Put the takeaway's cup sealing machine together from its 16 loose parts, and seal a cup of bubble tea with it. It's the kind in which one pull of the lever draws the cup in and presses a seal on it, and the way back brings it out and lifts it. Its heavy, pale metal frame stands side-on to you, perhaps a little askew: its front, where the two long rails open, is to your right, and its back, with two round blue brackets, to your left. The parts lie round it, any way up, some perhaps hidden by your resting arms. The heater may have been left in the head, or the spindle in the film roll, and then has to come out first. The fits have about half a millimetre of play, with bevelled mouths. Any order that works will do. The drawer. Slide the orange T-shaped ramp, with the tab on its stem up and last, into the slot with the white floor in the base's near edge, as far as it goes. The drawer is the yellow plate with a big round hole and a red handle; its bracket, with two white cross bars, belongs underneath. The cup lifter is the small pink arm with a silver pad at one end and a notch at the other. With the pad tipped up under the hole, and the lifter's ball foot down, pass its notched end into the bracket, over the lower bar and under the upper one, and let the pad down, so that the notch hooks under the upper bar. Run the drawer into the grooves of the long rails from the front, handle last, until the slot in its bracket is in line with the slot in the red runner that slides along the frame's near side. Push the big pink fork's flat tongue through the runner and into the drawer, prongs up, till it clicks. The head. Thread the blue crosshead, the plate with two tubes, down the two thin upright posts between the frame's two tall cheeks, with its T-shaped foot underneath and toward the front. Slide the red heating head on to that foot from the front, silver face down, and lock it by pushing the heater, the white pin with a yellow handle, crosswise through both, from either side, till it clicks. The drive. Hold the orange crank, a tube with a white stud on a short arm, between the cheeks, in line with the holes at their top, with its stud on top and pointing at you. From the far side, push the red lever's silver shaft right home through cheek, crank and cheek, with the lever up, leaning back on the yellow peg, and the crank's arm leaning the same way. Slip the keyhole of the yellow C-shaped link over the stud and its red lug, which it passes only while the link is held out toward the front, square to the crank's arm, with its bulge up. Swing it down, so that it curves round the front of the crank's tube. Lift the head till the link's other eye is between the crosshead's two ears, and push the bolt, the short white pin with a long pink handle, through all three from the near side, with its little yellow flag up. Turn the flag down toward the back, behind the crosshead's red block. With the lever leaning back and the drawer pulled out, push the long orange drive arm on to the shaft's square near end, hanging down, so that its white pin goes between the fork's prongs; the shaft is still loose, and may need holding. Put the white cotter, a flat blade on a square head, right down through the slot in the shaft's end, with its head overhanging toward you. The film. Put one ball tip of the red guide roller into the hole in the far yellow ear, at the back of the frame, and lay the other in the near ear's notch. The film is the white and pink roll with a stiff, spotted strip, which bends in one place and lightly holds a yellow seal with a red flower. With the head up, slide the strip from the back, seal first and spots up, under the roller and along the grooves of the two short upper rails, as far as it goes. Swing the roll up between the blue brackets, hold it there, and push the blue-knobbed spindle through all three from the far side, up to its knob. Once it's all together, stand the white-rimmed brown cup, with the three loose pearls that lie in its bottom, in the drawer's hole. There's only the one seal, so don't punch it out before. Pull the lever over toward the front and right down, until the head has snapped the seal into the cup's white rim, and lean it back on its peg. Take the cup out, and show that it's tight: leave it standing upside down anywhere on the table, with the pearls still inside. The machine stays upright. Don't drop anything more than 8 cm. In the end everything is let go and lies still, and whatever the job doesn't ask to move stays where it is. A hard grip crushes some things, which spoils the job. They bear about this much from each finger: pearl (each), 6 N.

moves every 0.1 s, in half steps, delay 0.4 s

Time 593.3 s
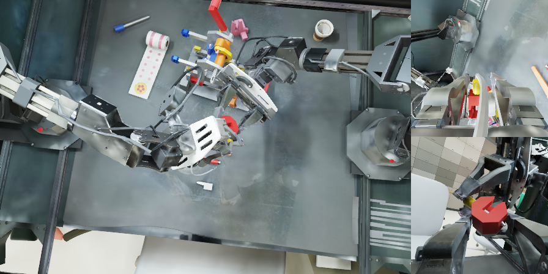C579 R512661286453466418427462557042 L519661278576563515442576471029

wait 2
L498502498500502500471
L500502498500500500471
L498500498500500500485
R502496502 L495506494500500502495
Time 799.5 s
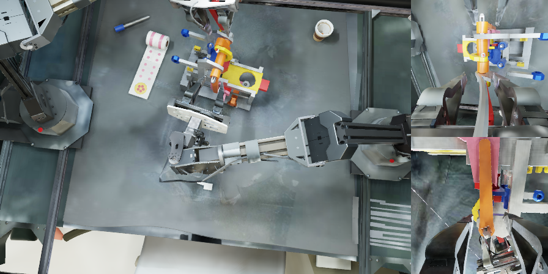C579 R507687322537522590407507536038 L511669345537591482413540530038

R502498478486498525500 L451492469514518497500
R499500474485498528500 L448494459516522496500
R500496478490498519500 L464492482514512497500
R502498476488498519494 L462494482514514497500
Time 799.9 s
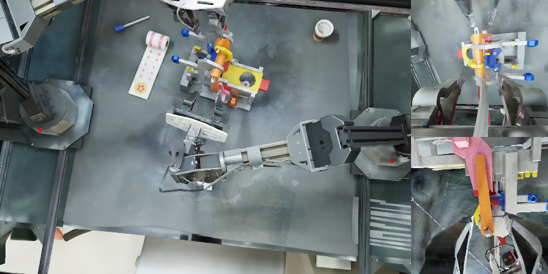C579 R507690318533533589406497535038 L505665339536592482417540538047

R503504468484500524494 L452498479514518499500
R503506466483500526500 L447496471516520498500
R502508458483502528500 L446498465516524498500
R501510454481504530500 L444502465516526498500
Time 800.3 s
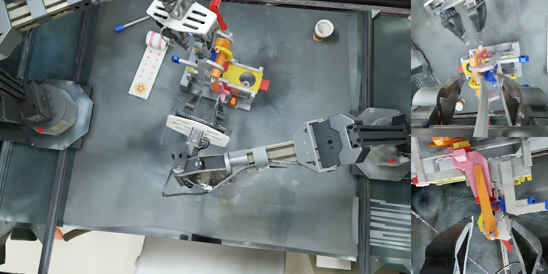C579 R507692315528542586407488536036 L498666330534592483423538552047

R502510456483504526500 L449500475516522496500
R501512452481504526511 L447502475516522496500
R503516447479506528511 L441504474516524498500
R501514454480506524506 L450504479514522499500
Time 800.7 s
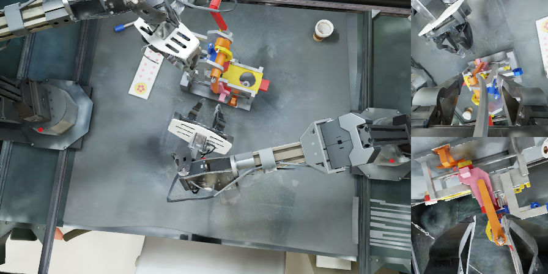C579 R507695310522554581411477540032 L489666319531594484434533567047

R501514450478508524500 L448506483516522498500
R502518443477510526500 L442508482518526500500
R501512452480508522500 L453504489516520498500
R503514445480510522500 L449506489516524500500
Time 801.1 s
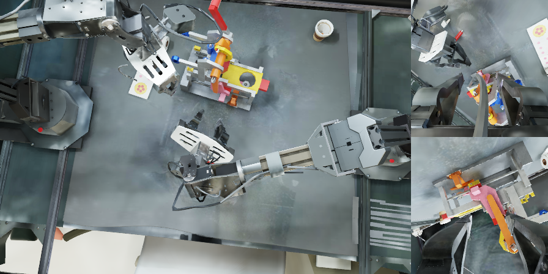C579 R507700302516566574417468546042 L480667310529595485447529580047

R502518440476516524500 L439510490518528500500
R503514451480512520500 L453508497514520501500
R503514449480514520500 L449508497514522501500
R502516441476520523500 L441510498516526500500
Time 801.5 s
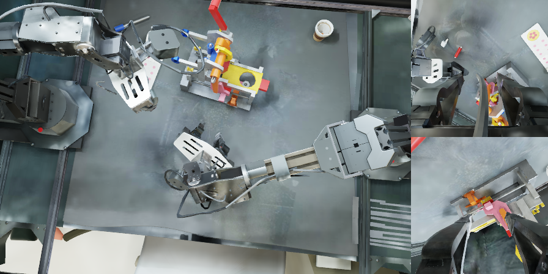C579 R507704295512575565425464556042 L470668304527596488461522590047

R501510454480514518500 L454508503514520501500
R503512449480516516500 L450510503516522500500
R502514443476522519500 L440512506518526500500
R501508454482516516500 L456510506514520501500
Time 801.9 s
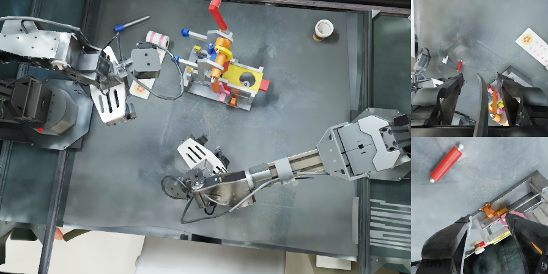C579 R507710287509584554437463568042 L460669299525596490479515597047

R501508454480518516500 L453510511514522501500
R501510450478522516500 L445512516516524502500
R500504460481518514500 L457508512514518501500
R502504458479522512500 L483506512510508501500
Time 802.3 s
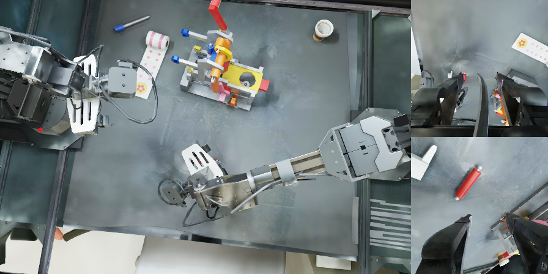C579 R507714279507590543448466578042 L449670296524597493497508600047

R501506452475528515500 L502506516506498501500
R502502464481520512500 L508506517504494502500
R501502468481522510500 L508504517504494502500
R501500468481528510500 L508504515504494500500
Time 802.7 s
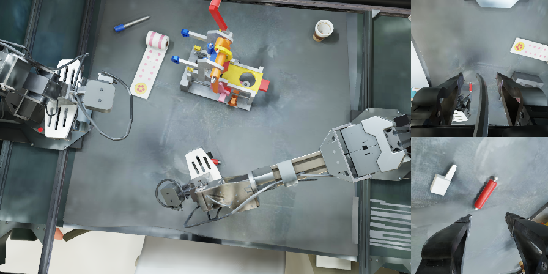C579 R508717273505594533461471588042 L441671296523597495510503599047

R499498474483524510500 L508504515504494500500
R500498478483524508500 L510504515504494502500
R500496482483526508500 L512504515504494502500
R501496486483526508500 L510504515504494502500
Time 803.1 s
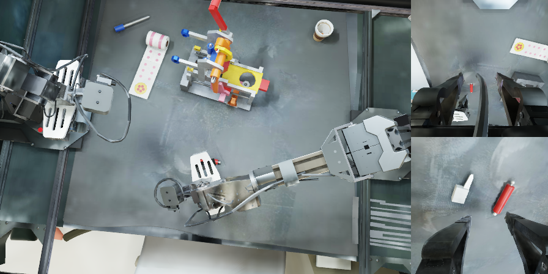C579 R508720267504597522477479595042 L441671296522597495511502599047

R499492492489516507500 L510504515504494502500
R497490492487520507500 L510504515504494502500
R499492488484526506500 L510504515504494502500
R499490488484528506500 L510504515504494502500
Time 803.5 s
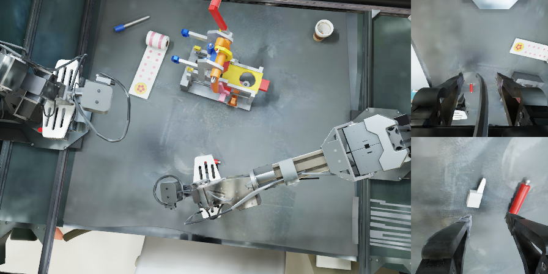C579 R508722263504599514490487599042 L441671296522597495511502599047

R497492490483532508500 L510504515504494502500
R497490488479538508500 L512504515504494502500
R495488492485526508500 L512504515504494502500
R498486498490514505500 L510504515504494502500
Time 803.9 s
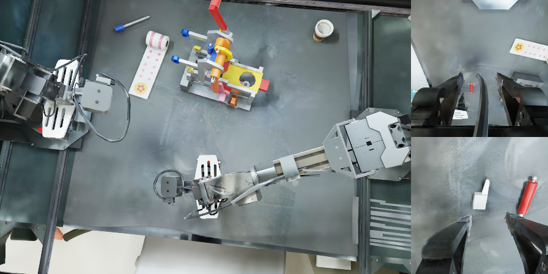C579 R508722261503600507503493600042 L441671296522597495511502599047

R500486498494504503500 L512504515504494500500
R500486498 L510504515504494502500
R498486498 L510504515504494502500
R498486500 L510504515504494502500
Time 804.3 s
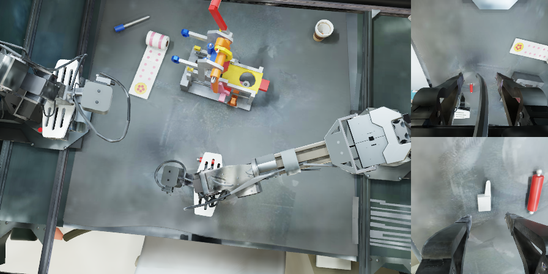C579 R508723260501600499518501598042 L441671296522597495511502599047

R498486500 L510504515504494502500
R498486500 L510504515504494502500
R498486500 L510504515504494502500
R498486500 L510504515504494502500
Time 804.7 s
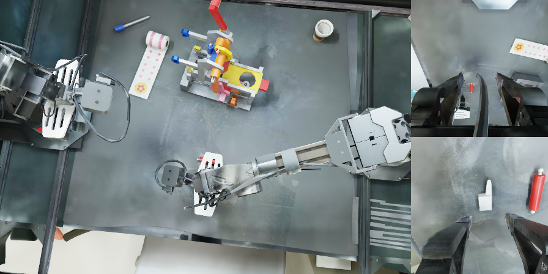C579 R508723260501600499519501598042 L441671296522597495511502599047

R498488500 L512504515504494502500
R500494500 L512504515504494502500
L512504515504494502500
L510504515504492502500
L510504515504494502500
L509502513504494500500
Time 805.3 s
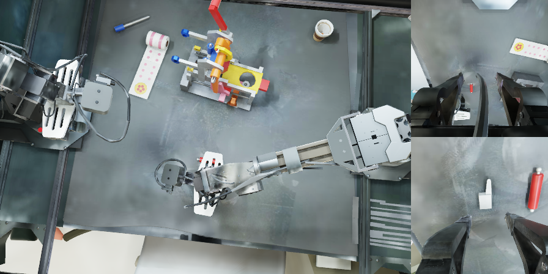C579 R508721260500600497519502598042 L441671296522597495511502599047

L509502511502494500500
L509500511502494500500
L507502511502494500500
L509502511502494500500
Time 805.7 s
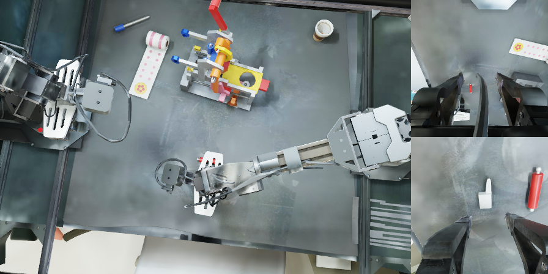C579 R508721260500600497519503598042 L441671297522597496511501599047

L507502511502494500500
L507502509
L507502511502494500500
L509502511
L507502511502494500500
R500504500 L507502511502494500500
R504510498500498502500 L507502511502494500500
R506510495 L507502511502494500500
R506510495500496502500 L507502511502494500500
R507512493500494500500 L507502511502494500500
R505510493500494500500 L507502509
R505506491 L507502511502494500500
R503502494 L509502511502494500500
R503502494 L507502511502494500500
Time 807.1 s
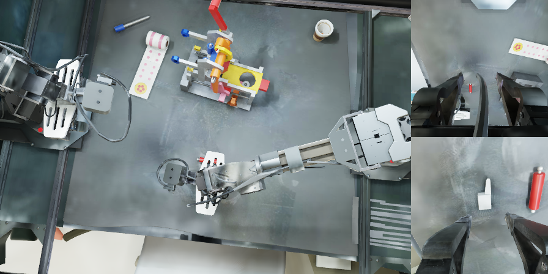C579 R509723260499600497519503598042 L441671297522597496511501599047

R502500496 L507502511502494500500
R501500494 L507502511502494500500
R502502496 L507502511
R501502494 L507502511502494500500
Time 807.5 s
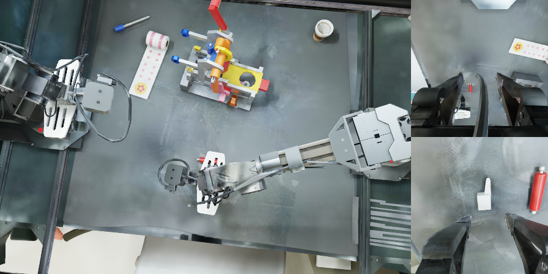C579 R509724260499600497518503598042 L441671297522597496511501599047

R501500494 L507502511502494500500
R499500494 L507502511502494500500
R501502494 L507502511502494500500
R501500494 L507502511502494500500
R501500494 L507502511502494500500
R501500494 L507502511502494500500
R501502494 L509502511502494500500
R501500494 L507502511502494500500
R501500494 L507502511502494500500
R501500494 L507502509
R499500494 L507502511502494500500
R501502494 L507502511
R501500492 L507502511502494500500
R501500494 L507502511502494500500
R501500494 L507502511502494500500
R501502494 L507502511
R501502494 L507502511502494500500
R501500494 L507502511502494500500
R501504494 L507502511502494500500
R502510496 L507502511502494502500
R501512494 L509502511502494500500
R499514494 L507502511502494500500
R503520494 L507502511502494500500
R504518496 L507502509502494500500
R503522494 L507502509
R504528496502496498500 L507502511
R505528493 L507502509
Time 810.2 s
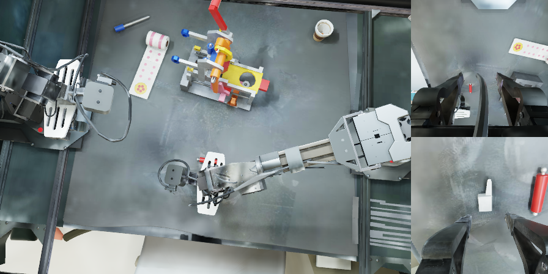C579 R509725260498600497518504598042 L441671297522597496511501599047

R508532495 L507502511
R508534495 L507502511
R508532497 L507502509
R506526497 L507502509
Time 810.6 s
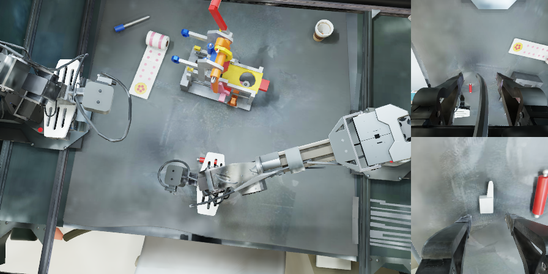C579 R508726260497600497517504598042 L441671297522597496511501599047

R506522499 L507502511
R506520497 L507502511
R506520499 L507502511
R506520497 L507502511
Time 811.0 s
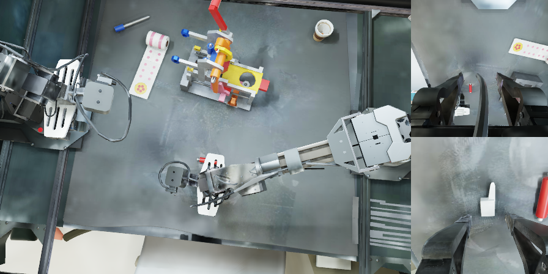C579 R508728259497600497517504599042 L441671297522597496511501599047

R506518497 L507502511502494500500
R506514497 L507502507
R504512498 L504502504
R506514497 L502502504
R504512498 L504500502
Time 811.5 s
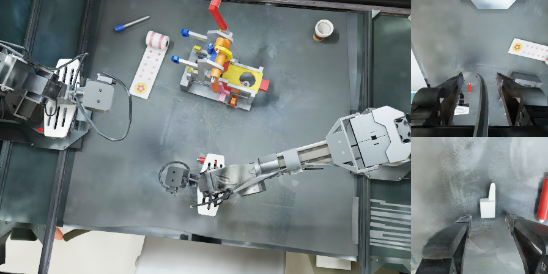C579 R509729259498600497517504599042 L441671298522597497509501600047

R504510500 L502502504
R504512500
R504510500 L502502504
R504512498 L502502502
R504510500 L502502504
R504510500 L502502504
R504512500 L502502504
R504510500 L502502502
R504510500 L502502504
R502510500 L502502504
R504510500 L502502504
R504510500 L504500502
R504510498 L502502502
R504510500 L502502504
R504510498 L502502504
R504514500 L502500504
R504518500500500496500 L502502504
R504516500 L504500502
R504514500 L502502504
R502512502 L502502504
R504512500 L502502504
R504512500
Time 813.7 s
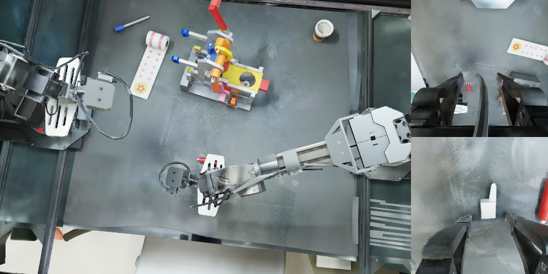C579 R509730259498600497516503599042 L442671298523597497509501600047

R502512500 L502502504
R502512502 L502502504
R504512500
R504512500
R504512502
R502510500
R504512502
R504510500
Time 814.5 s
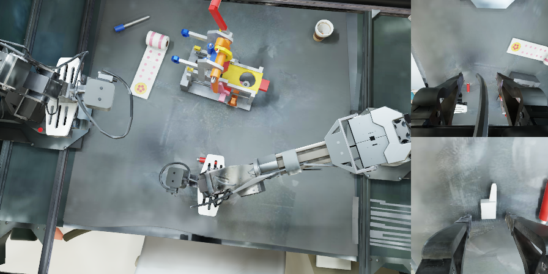C579 R509730259498600497516503599042 L442671298523597497509501600047

R504512502
R504512500
R504512500
R504512502
R502510500
R502510500
R502512500
R502512502
R502512500
R500500500500500500500
R500500500
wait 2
R500500500500500500460
R500500500500500500460
R500502500500500500471
R498502502500500500483
R500502502500500500483
R498500500500500500483
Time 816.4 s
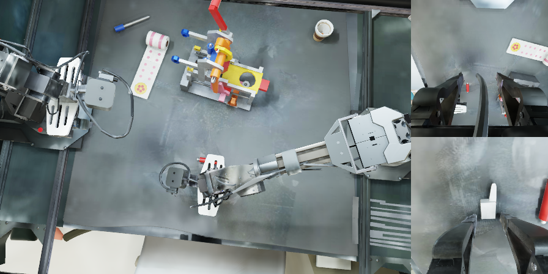C579 R509730259498600497516503599017 L442671298523597498508501600047

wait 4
R498480500
R498460500
R496456496492508501490
R493456495486514503490
R511456511478518496490
R531458531471520489490
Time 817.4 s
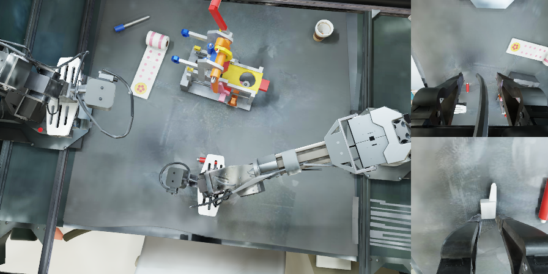C579 R510729259500600497516503599017 L442671298523597498508500600047

R550466555480512486490
R555472565495506490490
R559474562503500492490
R538478538
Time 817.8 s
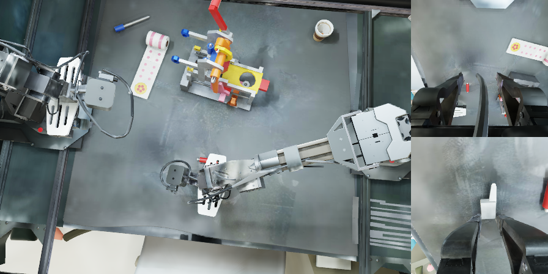C579 R513725259505599485523513596017 L442671298523597498508500600047

R520480542492498501490
R512482555482498504490
R493478555471500511490 L519502494514508501480
R477474549464504518490 L541504488526516501480
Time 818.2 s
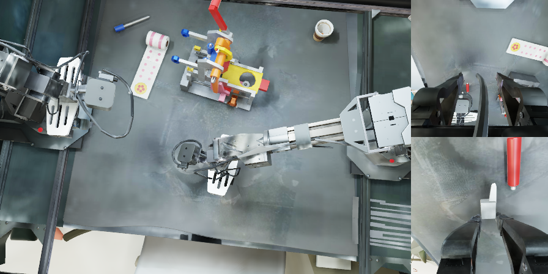C579 R521722268511598484526513596017 L442671298523597498508500600047

R463466536460504526490 L554502478534522499488
R457460532463506530490 L558498480538522494500
R453444529473504535490 L557494482535520490500
R449430529484504538490 L553494485533518489500
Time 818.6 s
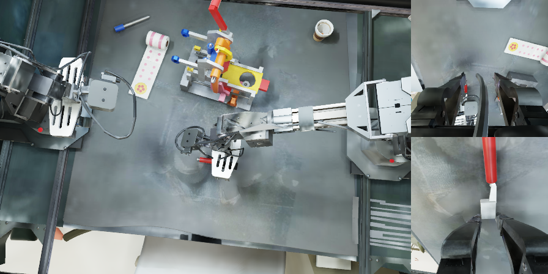C579 R520721277508595469522528593017 L445673298521598504512493599029

R456432521489504531490 L541492488525512489500
R457426516497502530490 L537492486521510490500
R457416516501500532490 L537492488523510490500
R454406519506500536490 L539492486523510488500
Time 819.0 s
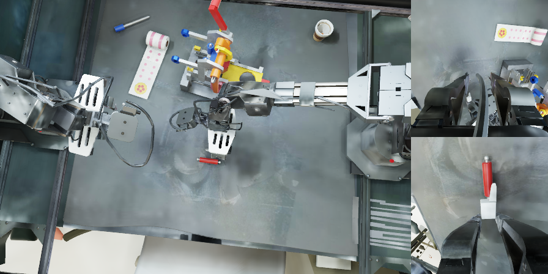C579 R513715282491588453515548587017 L454674296524594523523471593028

R467428515505502526490 L527492487515508490500
R471426513506502523490 L527490489515508490500
R471416511507502527490 L533492489519508488500
R467400511509500531490 L537492486521508486500
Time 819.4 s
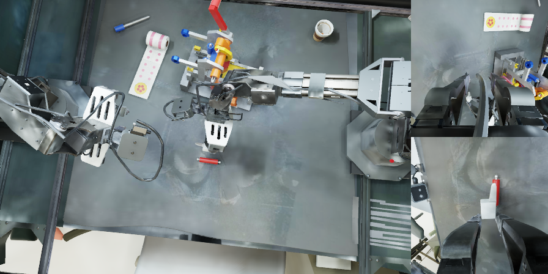C579 R507704284478585453507550586017 L460675294529589535528457586028

R475422507508500523490 L527488487515508488500
R478420504508500523490 L527488487515508488500
R478414502511500525490 L533488487519508488500
R478398498513500527490 L539490484521508486500
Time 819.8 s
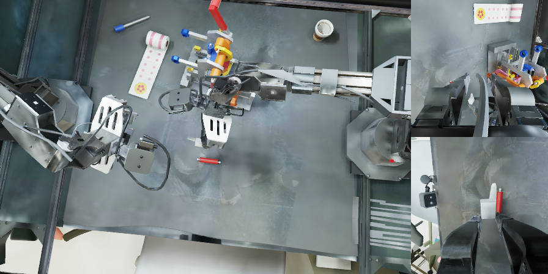C579 R502694285467583456501547588017 L465675293535583544530446579028

R483420494508498521490 L527490487515506488500
R493418489510498517490 L527488487515508486500
R497412488514498515490 L533486487517508484500
R500396482516496517490 L537488484520510484500
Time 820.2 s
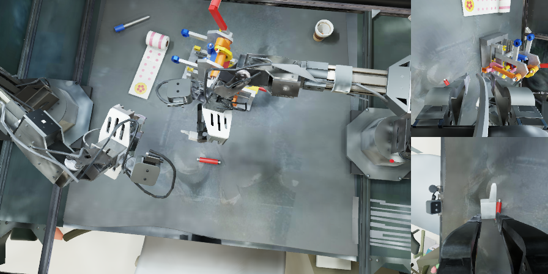C579 R499683287457582461496541591017 L470676292540576552531436570028

R502420484511496513490 L527486487515506488500
R522444482516498496490 L533488485519508486500
R542460480522498480490 L547486483526510481500
R554472478525500469490 L554488478532514479500
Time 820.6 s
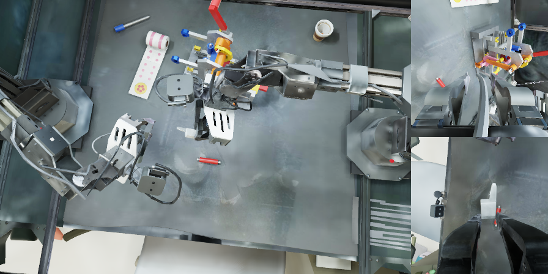C579 R498671285452581466492534594017 L475676291546567558530426561028

R557482482525502467490 L558486478534516476500
R554494495525508467490 L560486476534516476500
R553502503527512465490 L562484474534518476500
R551500505527514467490 L562484474534518476500
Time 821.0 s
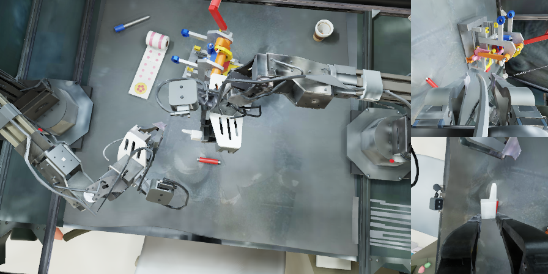C579 R505664282461589475493524597017 L482677289553554565528416546028

R551496507527516467490 L562484474534518475500
R545506508525516471490 L564484473531518473500
R541514508524516477490 L566484473532518475500
R523512506515512488490 L545480483520512480500
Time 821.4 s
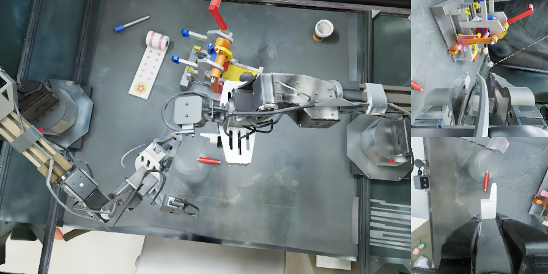C579 R515664282481598492503509600017 L492678286565532569523405523028

R512530503507506493490 L533480491511508485500
R504542502 L527478491507508485500
R502542500 L525478493505506485500
R502532500 L524478496505504487500
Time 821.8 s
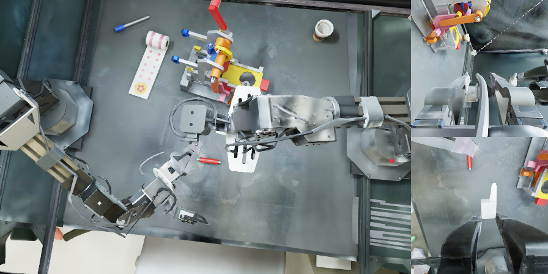C579 R521665283494600506512495599017 L502679281575512566515401501028

R502524500 L518478494503504488500
R504516500 L514478497501504490500
R504512500 L512478497499502490500
R504508500 L510478499499502490500
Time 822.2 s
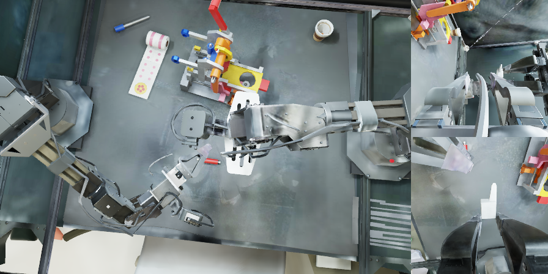C579 R522672283497600507512494599017 L507679280578505563511401495028

R502508500 L510478497499502490500
R504508500 L510478497499502490500
R502504500 L510478497499502490500
L506476499497500490500
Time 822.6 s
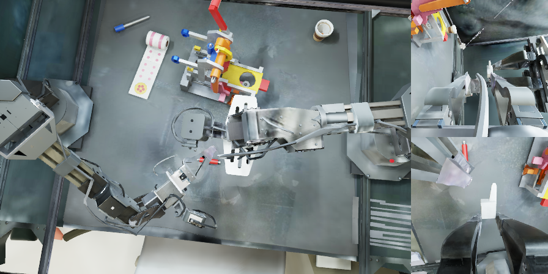C579 R522676283497600507512494599017 L509679279579502561509401491028

R504496502 L502476500495500492500
R504494500 L500476500495500492500
R504494502 L500476500495500492500
R502492500 L500476502495500492500
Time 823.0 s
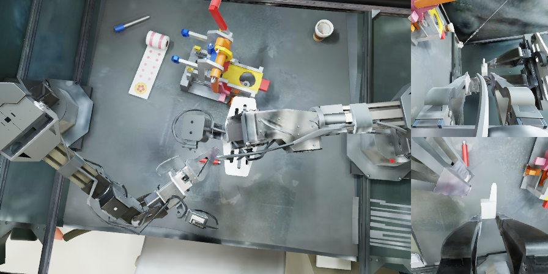C579 R521678283497600507512494599017 L510680279580500560508401489028

R502492500 L500476502495500492500
R502492502 L500476502495500492500
R502492502 L500476502495500492500
R502492500 L498476502495500492500
R502492500 L498476502495500492500
R502496500 L498476502495500492500
R504498498 L498476502495500492500
R502496500 L498476502495500492500
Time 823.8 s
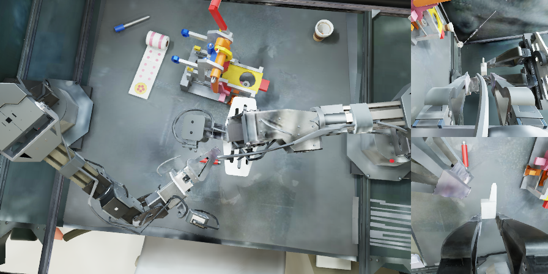C579 R522678283497600507513494599017 L510679278580500560508401489028

L498476502495500492500
L498476502495498492500
L498478502495500494500
L498480502497500494500
L498478502497500494500
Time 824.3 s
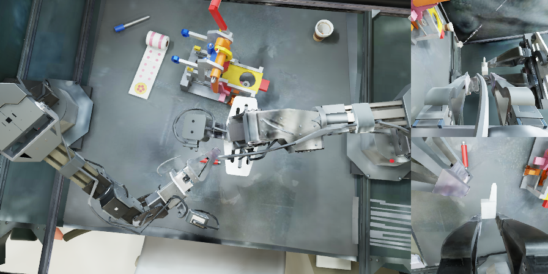C579 R522678283496600507513494599017 L510679278580499560507401490028

L498480502497498494500
L498482502496498496500
L498482502496500496500
L498482500
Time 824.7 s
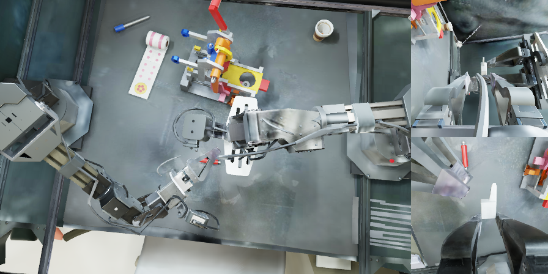C579 R522678283496600507513494599017 L510679278580499560506401490028

L498482502
L498484500
L498482502
L501480506495498492500
L503478510495500490500
L505476514495500488500
L506476516495500488500
L503480512497498490500
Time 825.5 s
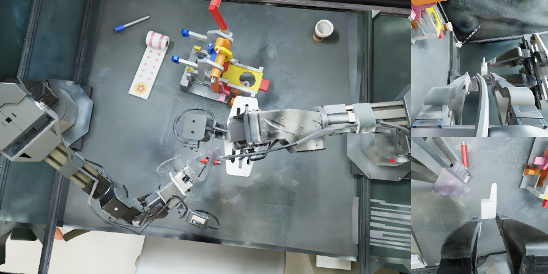C579 R522677283496600507513494599017 L510679278580499560506401490028

L499484508497498494500
L496484504
L498486502
L498486504
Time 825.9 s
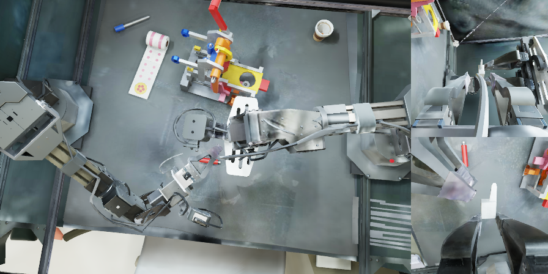C579 R522677283496600507513494599017 L512677280580496560501400492028

L498488502
L498488504
L498486504
L496486502
L498488504
L498488502
L498490502
L498490502
